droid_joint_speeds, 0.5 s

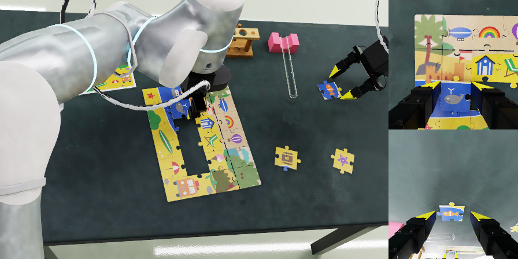R joints 14 -50 -30 67 10 18 71, 746 -373 26, -10 49 -87, -98 -20 0, 66. L joints -15 -65 12 69 41 29 45, 676 60 15, 0 0 -100, -98 -19 0, 53. Camera 145 206 850, 48 -16 -86, -7 -99 15

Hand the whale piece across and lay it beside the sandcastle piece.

[0.00, 0.00, 0.00, 0.00, 0.00, 0.00, 0.00, 0.21, 0.00, 0.01, 0.00, 0.02, 0.00, 0.03, 0.00, 0.20]
